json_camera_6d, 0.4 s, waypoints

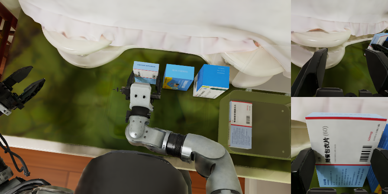R 1 -65 654, 13 -92 37, 99 12 -5, 62. L -270 -52 562, 70 -67 26, 71 60 -36, 50. Camera 702, 0 -23 -97
{"right": {"position": [0.001, -0.065, 0.654], "rotation": [0.003, -0.368, -0.930, 0.991, 0.124, -0.046], "gripper": 0.062}, "left": {"position": [-0.270, -0.052, 0.562], "rotation": [-0.085, -0.442, -0.893, 0.710, 0.602, -0.365], "gripper": 0.050}}

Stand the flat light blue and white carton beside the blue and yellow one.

{"right": {"position": [-0.004, -0.063, 0.657], "rotation": [0.010, -0.365, -0.931, 0.991, 0.126, -0.039], "gripper": 0.055}, "left": {"position": [-0.270, -0.052, 0.562], "rotation": [-0.085, -0.442, -0.893, 0.710, 0.602, -0.366], "gripper": 0.050}}
